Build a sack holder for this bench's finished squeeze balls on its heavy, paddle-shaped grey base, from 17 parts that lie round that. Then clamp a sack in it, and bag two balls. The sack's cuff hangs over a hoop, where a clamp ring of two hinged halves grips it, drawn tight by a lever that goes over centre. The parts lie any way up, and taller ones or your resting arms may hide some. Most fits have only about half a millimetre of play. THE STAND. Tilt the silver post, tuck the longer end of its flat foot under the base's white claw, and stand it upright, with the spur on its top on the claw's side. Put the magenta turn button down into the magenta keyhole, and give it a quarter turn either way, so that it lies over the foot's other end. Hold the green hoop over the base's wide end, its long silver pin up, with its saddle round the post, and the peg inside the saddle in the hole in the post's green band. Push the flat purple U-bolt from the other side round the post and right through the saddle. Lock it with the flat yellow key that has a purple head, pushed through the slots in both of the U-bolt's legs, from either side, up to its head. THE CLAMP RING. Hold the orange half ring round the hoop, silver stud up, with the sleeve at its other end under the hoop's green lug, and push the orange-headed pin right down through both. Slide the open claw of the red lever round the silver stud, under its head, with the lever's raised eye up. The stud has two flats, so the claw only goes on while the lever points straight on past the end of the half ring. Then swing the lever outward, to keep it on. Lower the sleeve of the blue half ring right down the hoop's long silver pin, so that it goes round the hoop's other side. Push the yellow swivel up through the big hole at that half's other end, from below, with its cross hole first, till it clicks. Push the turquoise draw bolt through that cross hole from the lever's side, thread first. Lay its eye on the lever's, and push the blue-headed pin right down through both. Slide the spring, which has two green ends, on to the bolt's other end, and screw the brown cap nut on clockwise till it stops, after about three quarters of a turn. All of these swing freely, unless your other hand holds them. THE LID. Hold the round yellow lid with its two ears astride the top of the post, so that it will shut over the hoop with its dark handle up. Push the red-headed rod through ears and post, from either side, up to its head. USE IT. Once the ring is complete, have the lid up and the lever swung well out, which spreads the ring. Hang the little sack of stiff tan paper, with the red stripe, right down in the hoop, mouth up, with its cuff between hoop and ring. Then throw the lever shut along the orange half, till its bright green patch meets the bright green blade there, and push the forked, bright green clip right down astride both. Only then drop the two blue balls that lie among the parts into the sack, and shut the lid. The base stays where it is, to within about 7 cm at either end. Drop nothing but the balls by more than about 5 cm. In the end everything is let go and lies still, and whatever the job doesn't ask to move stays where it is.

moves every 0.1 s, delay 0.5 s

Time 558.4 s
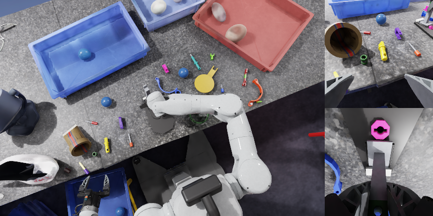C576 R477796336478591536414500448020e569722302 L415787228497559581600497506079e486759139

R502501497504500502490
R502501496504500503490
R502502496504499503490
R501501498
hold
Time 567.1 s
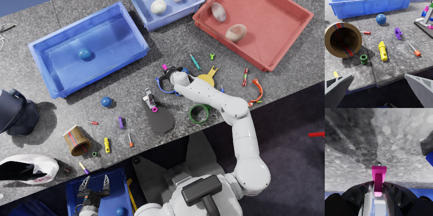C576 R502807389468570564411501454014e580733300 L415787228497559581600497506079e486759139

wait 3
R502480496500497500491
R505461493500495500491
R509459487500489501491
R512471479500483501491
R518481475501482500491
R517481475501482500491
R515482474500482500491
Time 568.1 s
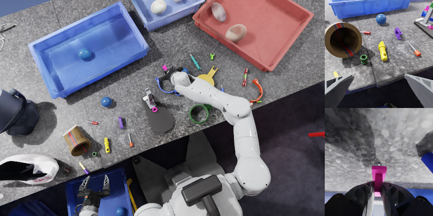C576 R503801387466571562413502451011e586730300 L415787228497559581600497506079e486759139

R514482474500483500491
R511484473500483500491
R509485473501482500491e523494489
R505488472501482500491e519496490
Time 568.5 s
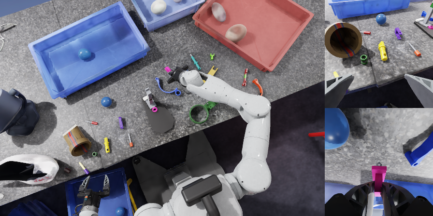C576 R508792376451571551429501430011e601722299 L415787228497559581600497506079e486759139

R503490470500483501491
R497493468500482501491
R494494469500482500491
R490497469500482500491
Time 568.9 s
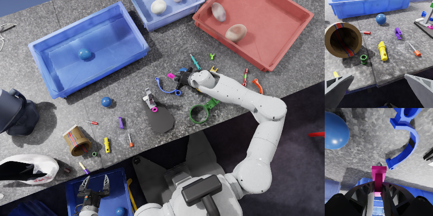C576 R512787364439571535451501413011e612718296 L415787228497559581600497506079e486759139

R488498470500482501491
R484501472500482501491
R482503475500482500491
R478504478501482500491
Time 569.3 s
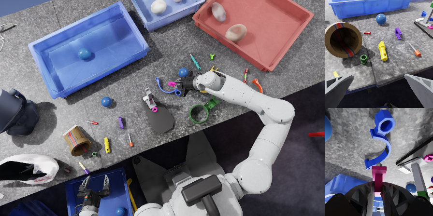C576 R512785350432571517476500403011e617716293 L415787228497559581600497506079e486759139

R476505480501482500491
R474507482500482500491
R472509484500482500491e466510511
R473510485500484500491e465512509
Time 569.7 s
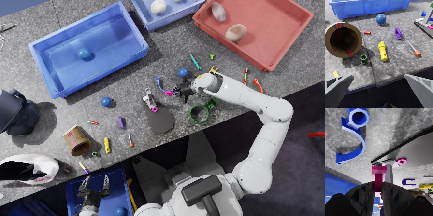C576 R507786339429571500499500400011e614716295 L415787228497559581600497506079e486759139

R476508486500487501491
R481506490500489500491
R487508494500492500491
R491510497500495500491
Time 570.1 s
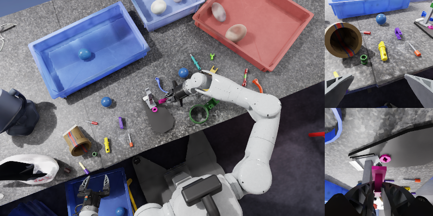C576 R496790329433571479530500405011e602717300 L415787228497559581600497506079e486759139

R495511498
R495508498500498500491
R496506498500497500491
R496504498
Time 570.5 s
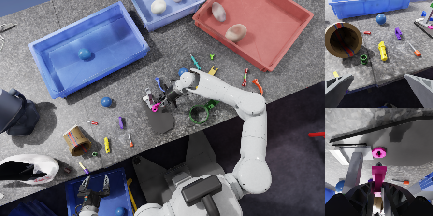C576 R489793324437571469544500410011e592720302 L415787228497559581600497506079e486759139

R497504499500499501491
R497504499500498501491
R497504499
R497503499
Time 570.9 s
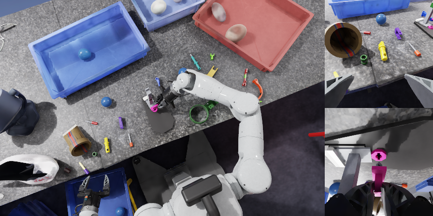C576 R487797323439571465549500413011e587722302 L415787228497559581600497506079e486759139

R499502500
hold
hold
hold
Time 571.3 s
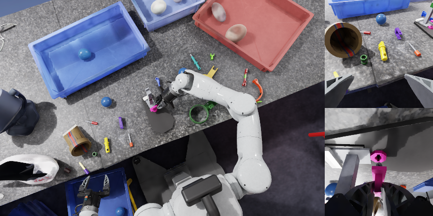C576 R486798322439571464551500414011e585724302 L415787228497559581600497506079e486759139

hold
hold
R499501501500499500491
R500503501
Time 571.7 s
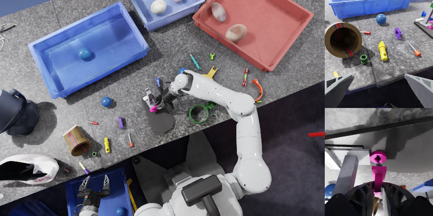C576 R486799322439571464551500414011e584724302 L415787228497559581600497506079e486759139

R501505501500499501491
R501505501
R501504500
hold
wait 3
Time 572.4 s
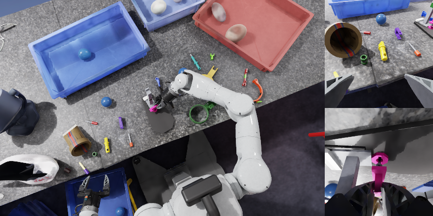C576 R485800323439570463552501415011e583725302 L415787228497559581600497506079e486759139

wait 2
R500501499
R500501499
R501502500
R500502500
R500502500
R500502500
R500503501
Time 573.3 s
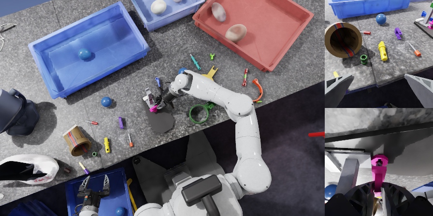C576 R486801323439570463552500415011e582725302 L415787228497559581600497506079e486759139

R500503501
R500503500
R500504500
R500503500
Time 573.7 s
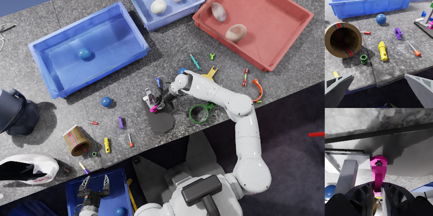C576 R486802322439570463553500415011e582726302 L415787228497559581600497506079e486759139

hold
hold
hold
R499503500
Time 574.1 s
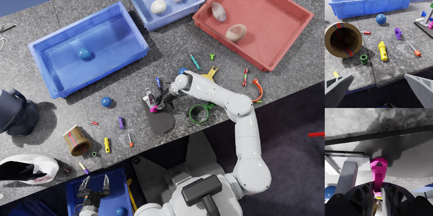C576 R486803323439570463552500415011e582726302 L415787228497559581600497506079e486759139

R499505500
R500506500
R500504500
R500503500
R500503500
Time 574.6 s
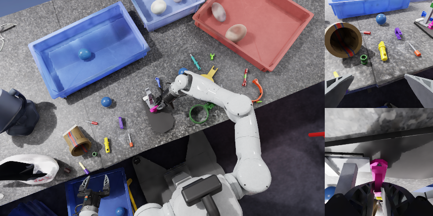C576 R486803323439570463552500415011e582727302 L415787228497559581600497506079e486759139

R500503500
R499504500
R499502500
R500501500
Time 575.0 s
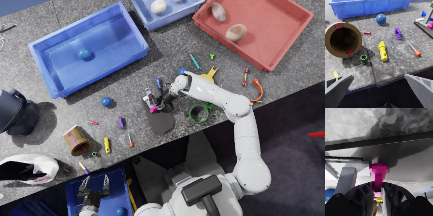C576 R486805323439570463552500415011e581727302 L415787228497559581600497506079e486759139

hold
hold
R500501500500509500491
R500501500500517500491
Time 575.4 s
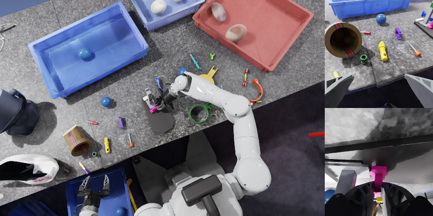C576 R486807323439570463552500415011e581728301 L415787228497559581600497506079e486759139

R503500497500518500491
R504500497500518500491
R504501497500519500491
R503501496500519500491
R502500495499518500491
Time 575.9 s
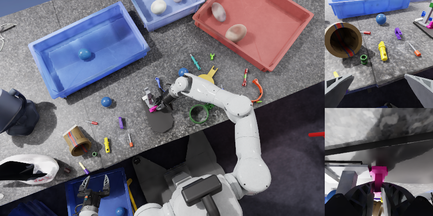C576 R485807324434570471541501409011e586728301 L415787228497559581600497506079e486759139

R502500496499518500491
R502501496499519500491
R502501496499518500491
R502501496500518500491
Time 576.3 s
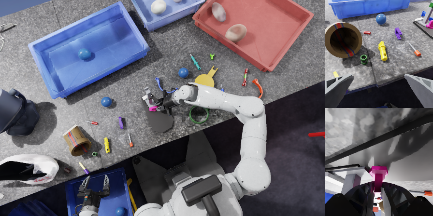C576 R485806324429570492513502401011e597729299 L415787228497559581600497506079e486759139

R501501496500518500491
R501501495499518500491
R500501495499518500491e499521491
R499501495499518500491e495523491
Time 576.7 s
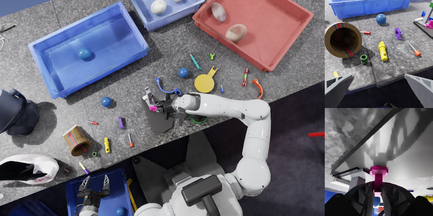C576 R485806324429570512485502401011e602732297 L415787228497559581600497506079e486759139

R499501494499519501491
R499501495500518500491
R498501494499518500491
R498501495499518501491
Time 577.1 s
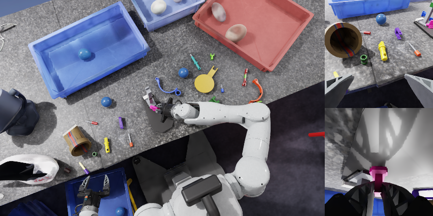C576 R486807324436570532458503409011e603738294 L415787228497559581600497506079e486759139

R498501495499518501491
R497501495499518500491
R496501495499518500491
R497501496499510501491
